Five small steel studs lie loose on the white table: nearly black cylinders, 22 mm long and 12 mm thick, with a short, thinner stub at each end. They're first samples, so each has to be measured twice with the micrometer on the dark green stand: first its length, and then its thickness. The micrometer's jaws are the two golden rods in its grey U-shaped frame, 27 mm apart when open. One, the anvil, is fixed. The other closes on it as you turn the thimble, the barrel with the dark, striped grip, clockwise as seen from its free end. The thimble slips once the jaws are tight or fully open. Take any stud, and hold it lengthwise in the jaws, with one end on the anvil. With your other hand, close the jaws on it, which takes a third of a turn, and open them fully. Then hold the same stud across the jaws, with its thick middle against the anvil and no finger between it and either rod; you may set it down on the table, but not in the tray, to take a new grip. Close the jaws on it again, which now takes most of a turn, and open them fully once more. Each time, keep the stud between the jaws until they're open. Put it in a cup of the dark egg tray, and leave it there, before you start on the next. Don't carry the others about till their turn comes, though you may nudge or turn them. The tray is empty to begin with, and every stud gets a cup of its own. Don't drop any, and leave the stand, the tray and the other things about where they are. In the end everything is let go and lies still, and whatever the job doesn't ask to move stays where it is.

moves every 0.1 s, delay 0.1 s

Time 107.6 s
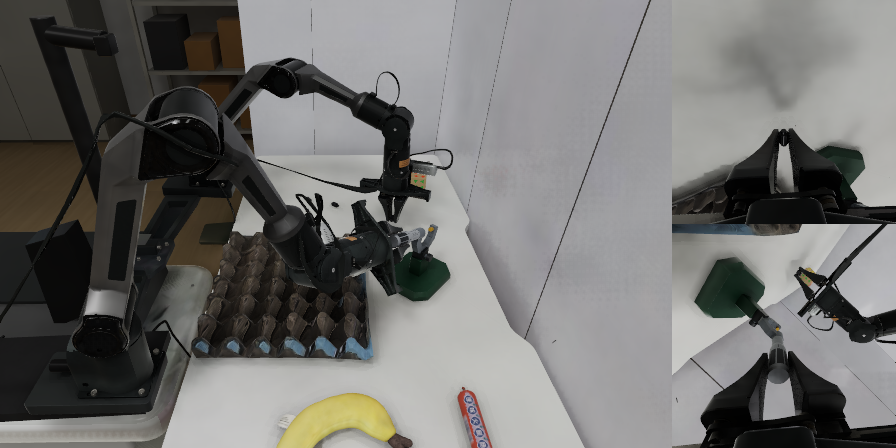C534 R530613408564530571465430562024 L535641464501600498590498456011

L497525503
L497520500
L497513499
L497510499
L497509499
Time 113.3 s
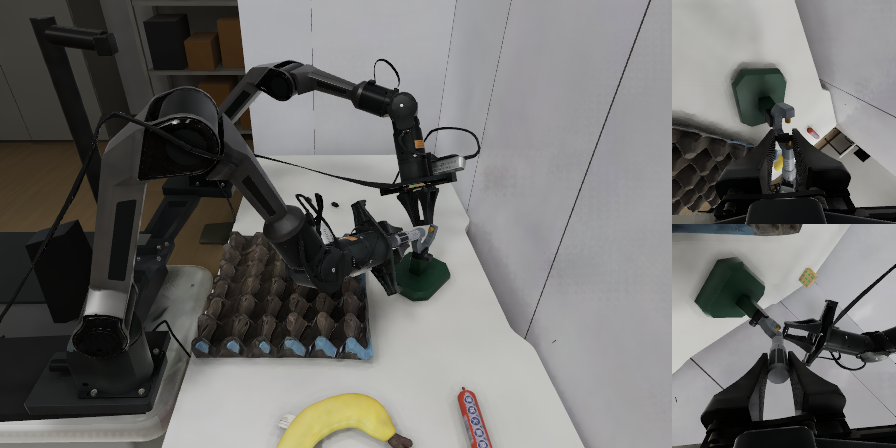C534 R530613408564531571464431562024 L545620427517583447574453452021

L501498498
hold
hold
hold
hold
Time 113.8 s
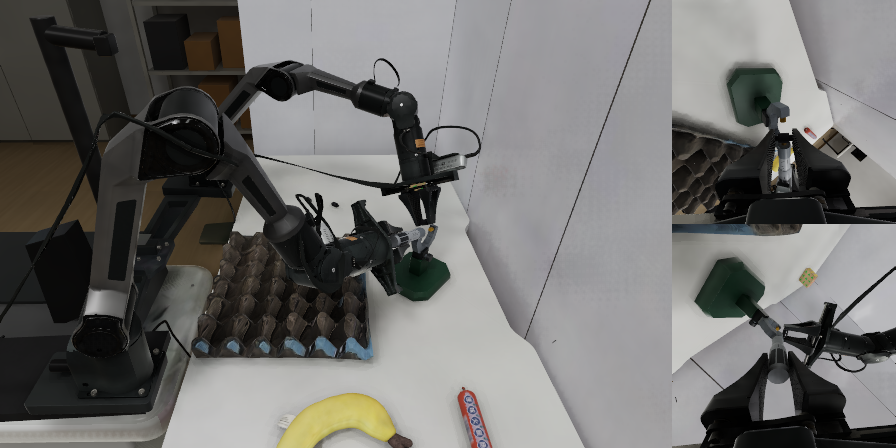C534 R530613408564531571464431562024 L546619426519582446574452453021

L500504498
L502508495
L503510494
L503511493
L503508496
L503504497
L505502501
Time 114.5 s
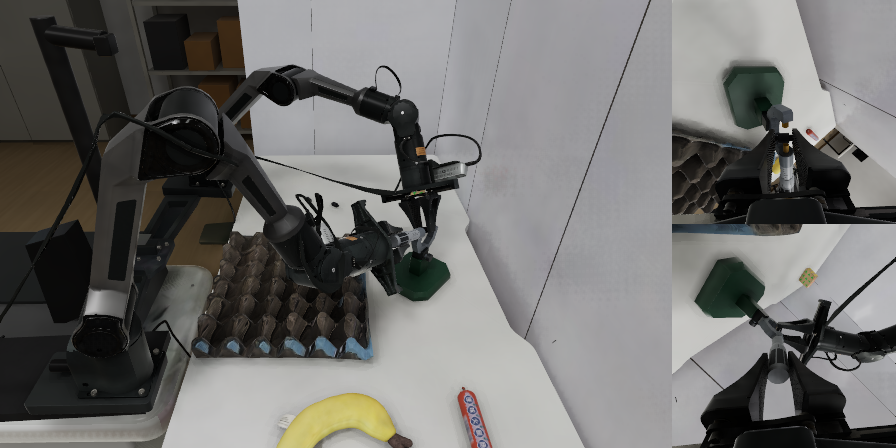C534 R530613408564531571464431562024 L546622424518582446574453453021

L507502504
R500500500516508518500 L507503506
R500500501533515536500 L506504507
R500500501546521551500 L505503507
R500500501551523556500 L503502505
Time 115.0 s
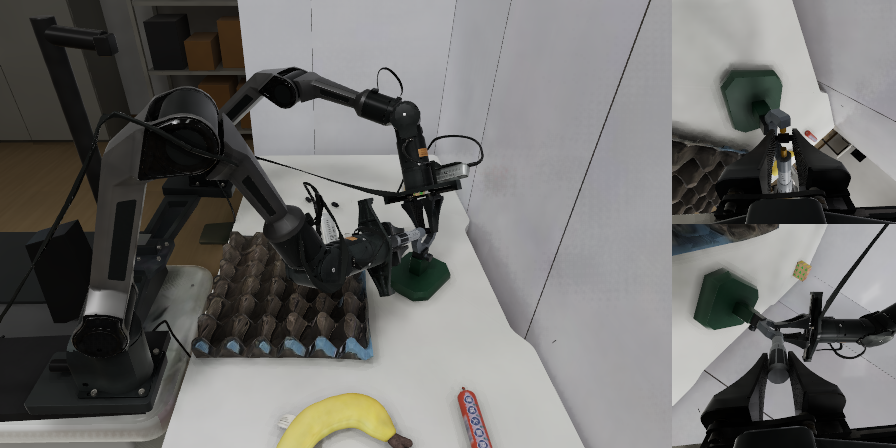C534 R530613408564531571486414550024 L548623424519582446574452453021

R500500501552523558500 L502501504
R500500500553524558500 L501501503
R500501500553524558500 L501501503
R500501500553524558500 L501501503
R500501501553524558500 L500501503
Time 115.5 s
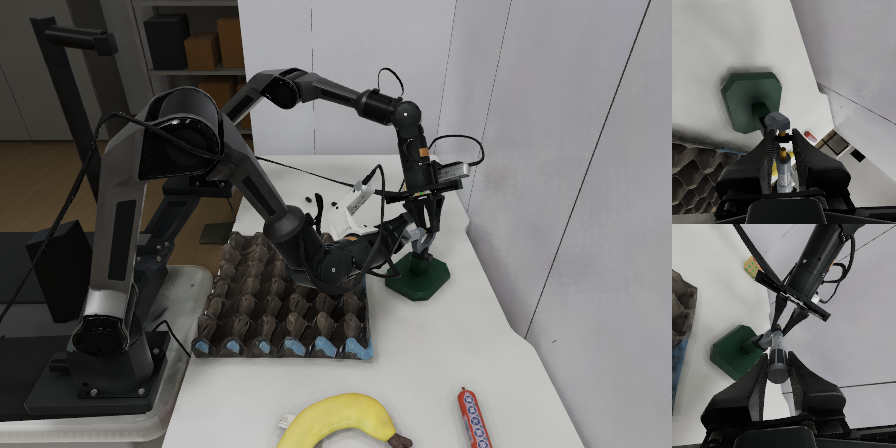C534 R530613407564531571562424478024 L548623425519582446574452453021

R499501501553524558500 L500501502
R499501501553524558500
R499501500553524558500
R499501500553524559500
R499501500553524559500
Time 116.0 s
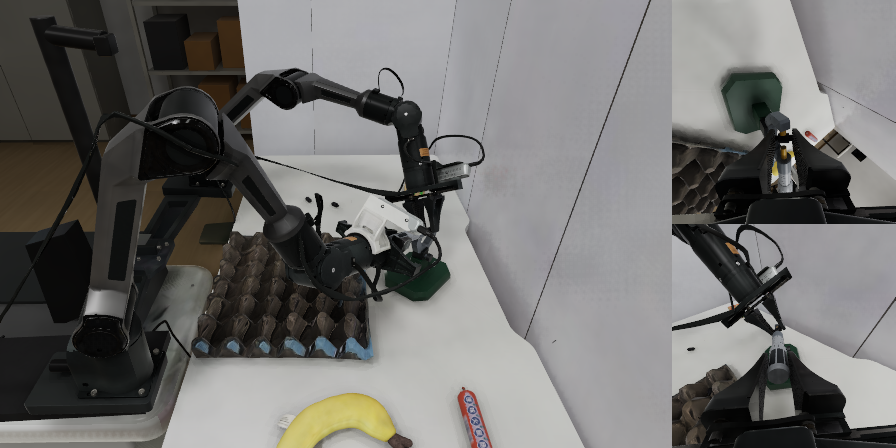C534 R531613407564531571569519430024 L548623425519582446574452453021

R499501501553524558500
R499501501552524558500
R499501501552524558500
R499501500552524558500
R499501500535517539500
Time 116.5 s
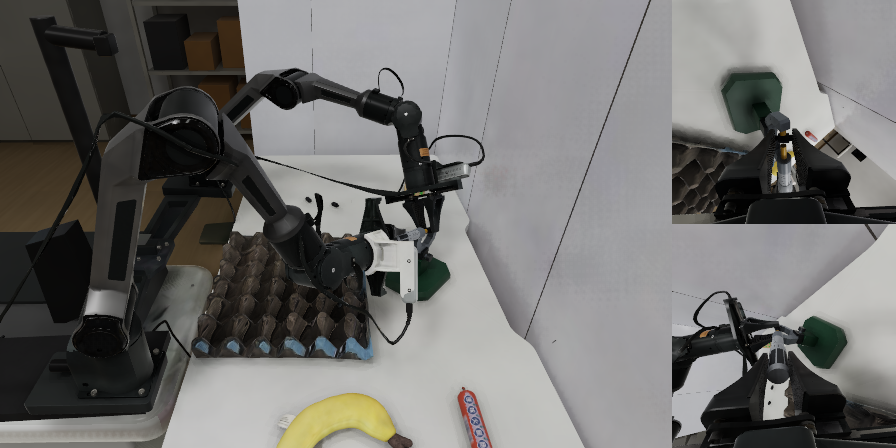C534 R531613407564531571497593463024 L548623425519582446574452453021

R499501500519509521500
R499501500506504507500
R499501500502502503500
hold
hold
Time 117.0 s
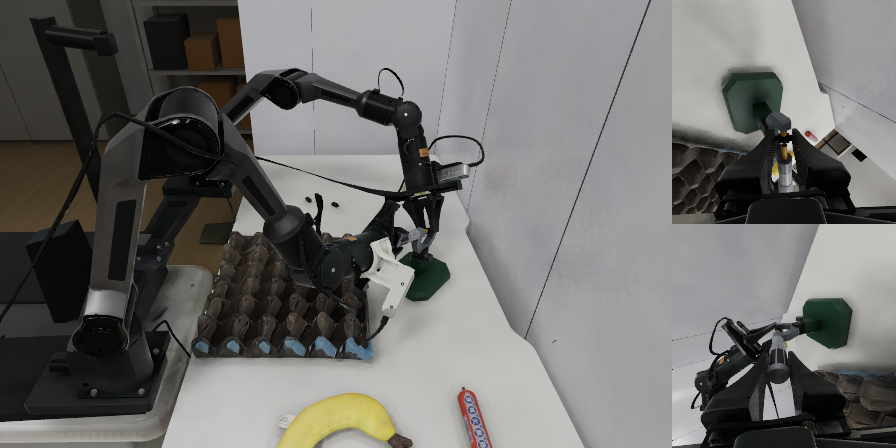C534 R531613407564531571471594486024 L548623425518582446574452453021

R500500500501501501519
R500501500500501501519
R499500500484493482511
R498500501468485464500
R498499502455478450500
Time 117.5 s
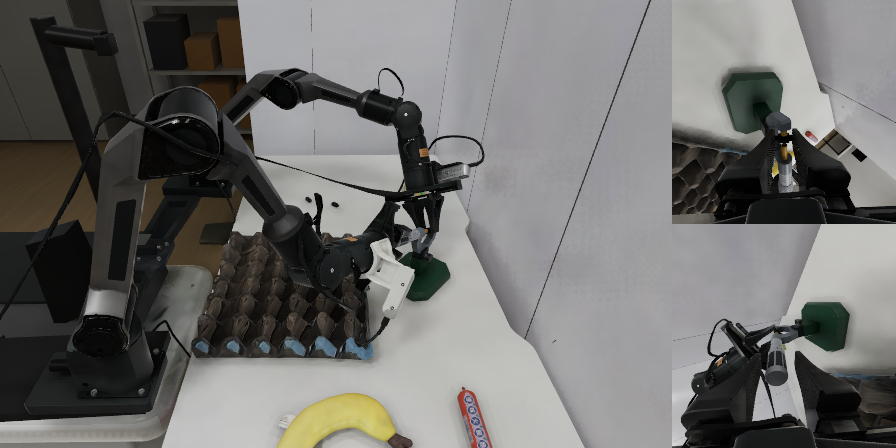C534 R531614406565532569477595478042 L548623425518582446574452453021

R499498503451476444500
R499498503450476443500
R499498502449476443500
R499498502450476443500
R499498503450475443500
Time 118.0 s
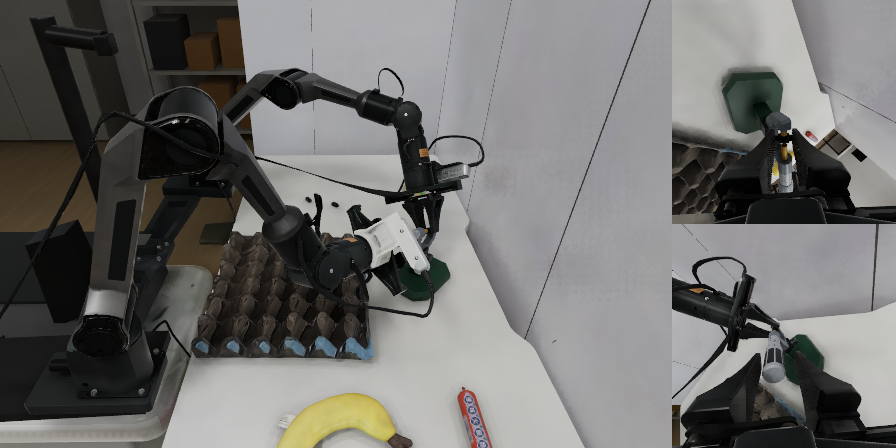C534 R531614406565532569552548429042 L548623425518582446574452453021

R498498503450475443500
R498498503450475443500
R498498503450475443500
R498498504450475443500
R498498504466482461500
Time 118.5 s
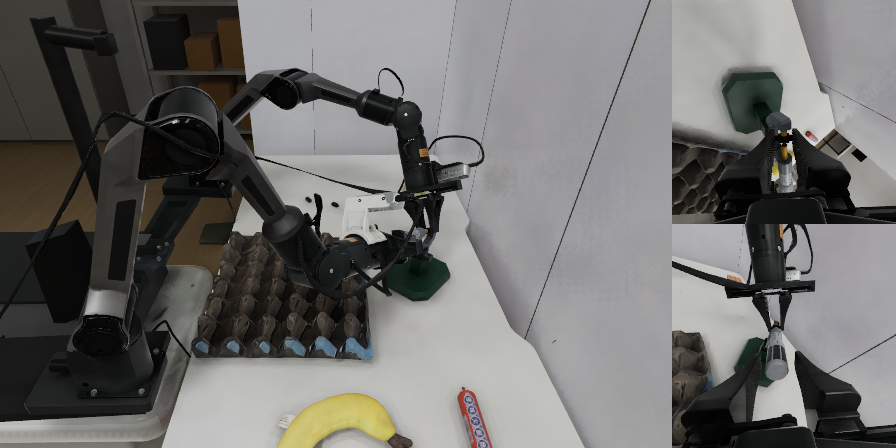C534 R531614406565532569573449454042 L548623425518582446574452453021

R498498504483489479500
R498498504495495493500
R499498504499497497500
R499498504500497498500
R499498503500497498500
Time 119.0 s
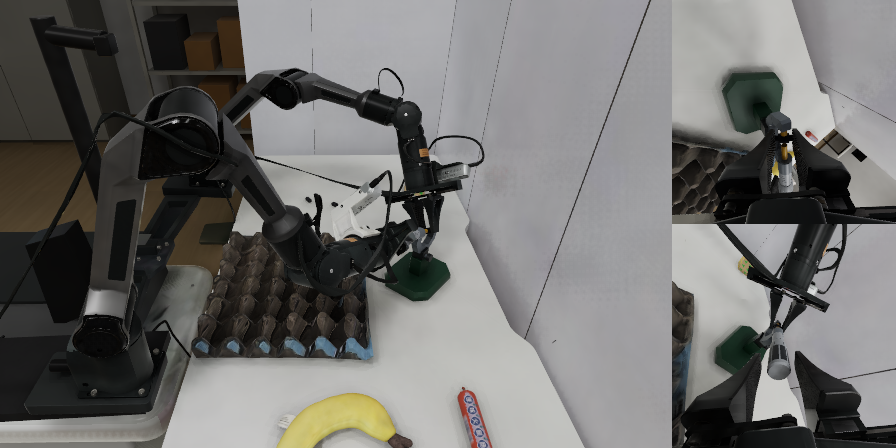C534 R531614407565532569562425477042 L548623425518582446574452453021

R499497503500498498500
R500497502
R501498501
R501498501
hold
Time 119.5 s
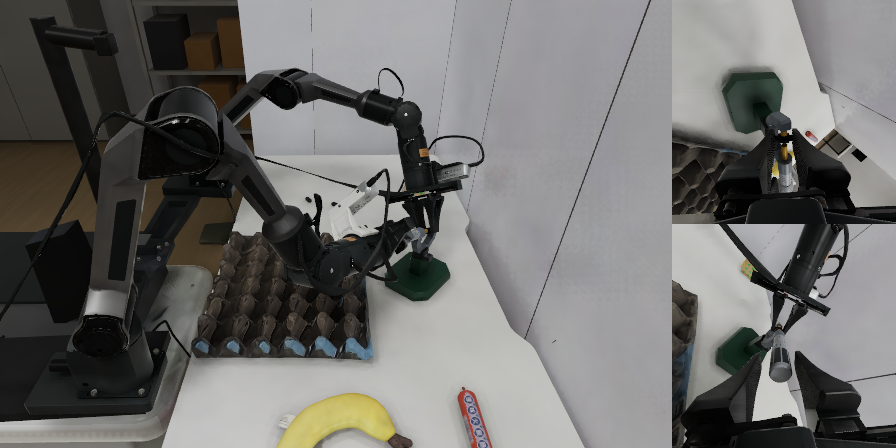C534 R530613407564531570561424479042 L548623425518582446574452453021

hold
hold
R501500499501500500476
R501500499501500500476
R501500500517507518487
R500501500532514536494
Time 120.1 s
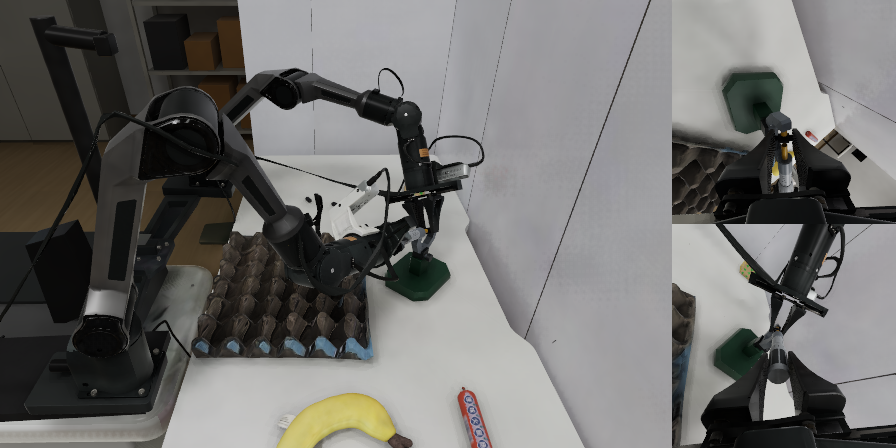C534 R530613407564530570561425477024 L548623425518582446574452453021

R500501500545520550494
R500502500550522555494
R500502500551522557504
R500502499551523557500
R500502500551523557500
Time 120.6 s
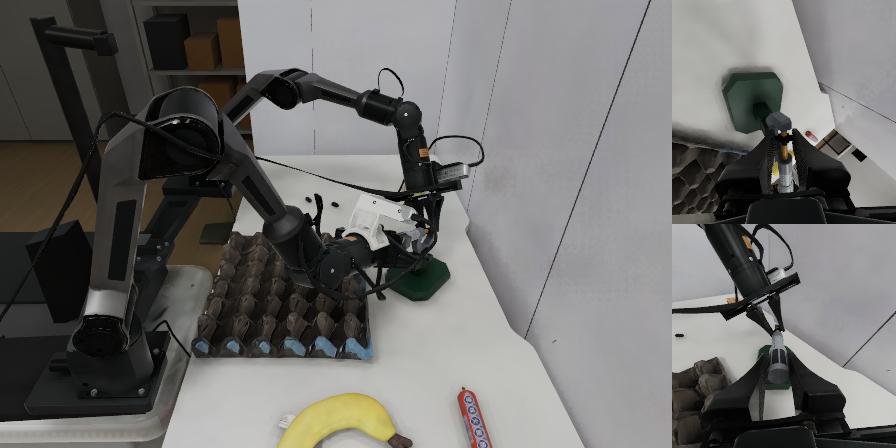C534 R531613407564530571574502432024 L548623425518582446574452453021

R499502500551523557500
R500502499551523557500
R500502499550523557500
R499502499550523557500
R499502500550523557500
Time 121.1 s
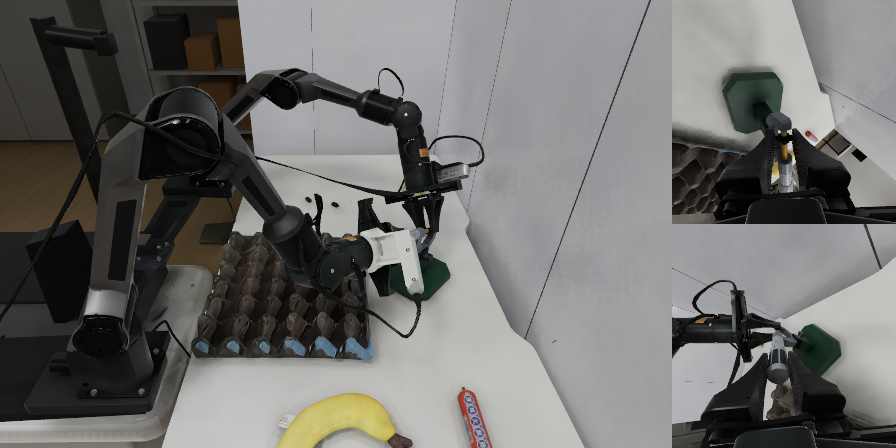C534 R531613407564530571513586451024 L548623425518582446574452453021

R499502500534516539500
R499501500518508520500
R499501500505503507500
hold
hold
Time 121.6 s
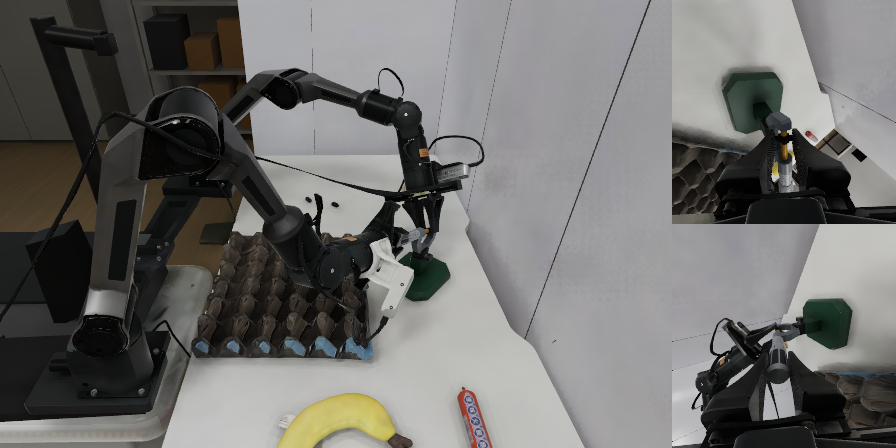C534 R531613407564530571471595486024 L548623425518582446574452453021

hold
R499501500483493483500
R499501500467486464500
R499501500454480449500
R499501500449478444500
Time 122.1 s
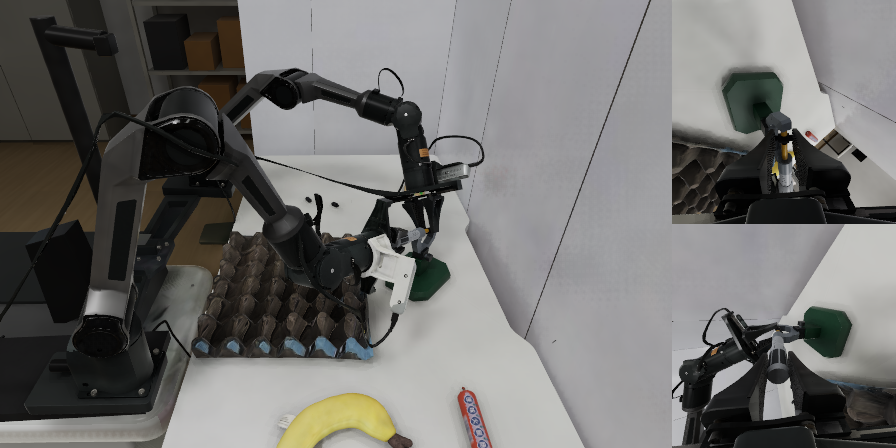C534 R531613407564530570493594466024 L548623425518582446574452453021

R499501500448477443500
R499502500447477443500
R500502499447477443500
R500502499447477442500
R500502499447477442500
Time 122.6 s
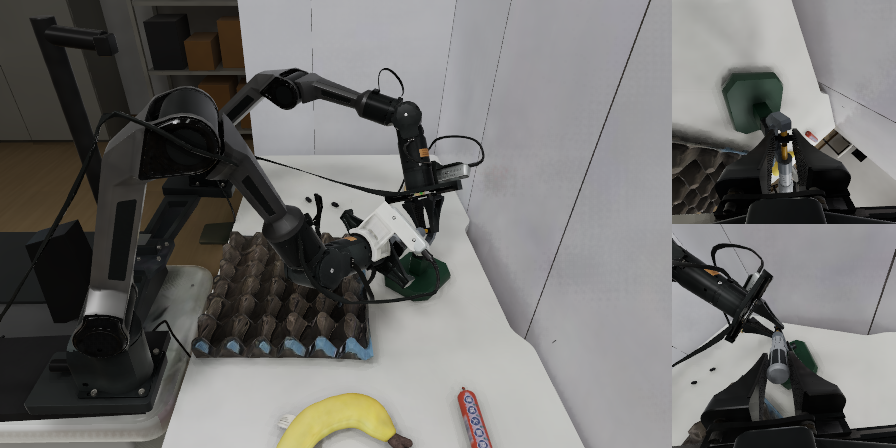C534 R531613407564530570565527429024 L548623425518582446574452453021

R500502499447477442500
R500502498448477443500
R501502498448477443500
R501502498448477443500
R500502499448477443500
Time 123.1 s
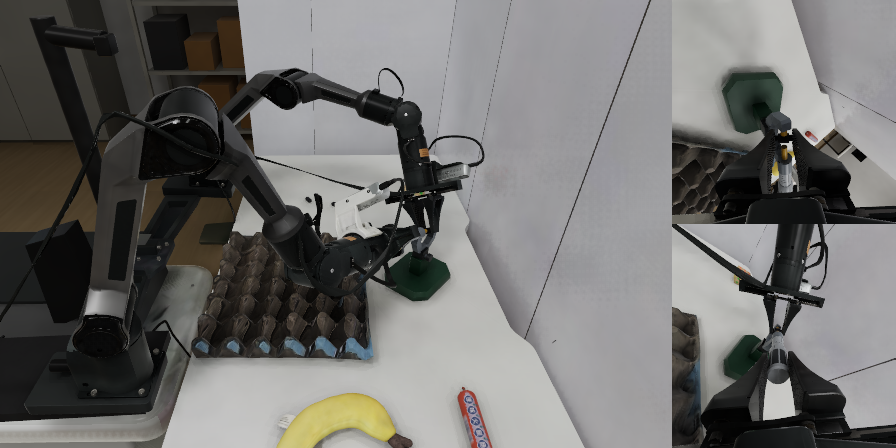C534 R530613408564530570565430471024 L548623425518582446574452453021

R500501499448477443500
R500501499447477443500
R501501499447477442500
R501501499447477443500
R501501498464484461500
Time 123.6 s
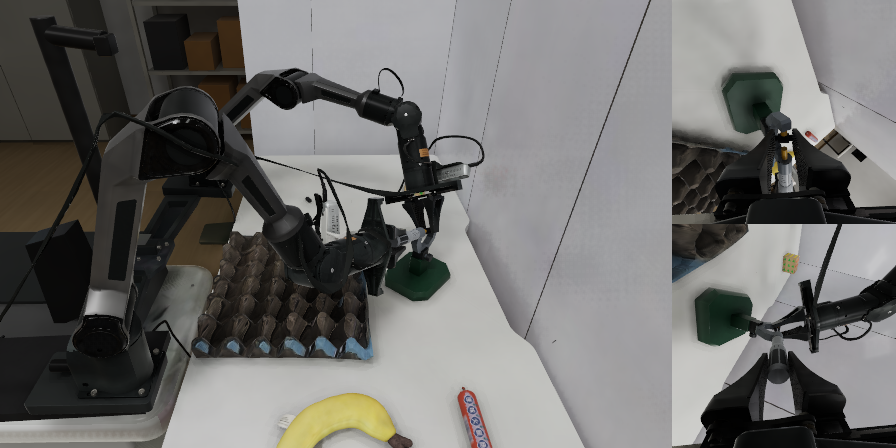C534 R530613408564530570491412546024 L548623425518582446574452453021

R502501498481492480500
R502500498493497493500
R501500498497499498500
R501500498
hold
